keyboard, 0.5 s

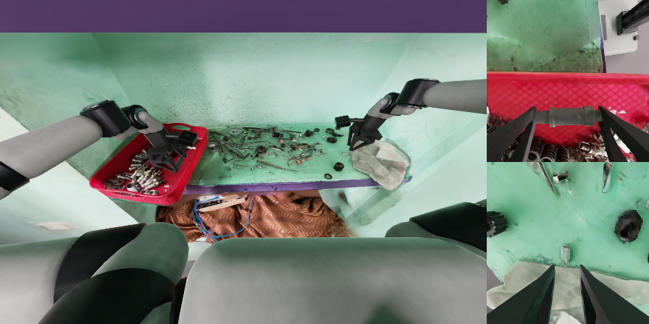R 428 385 461, -10 99 3, 21 -1 98, 29. L -219 380 362, 25 97 -3, -13 0 -99, 70. Base. Camera 432, 1 72 69, 100 -1 0

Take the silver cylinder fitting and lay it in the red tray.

R> f1 s1 x1 L> f15 x10
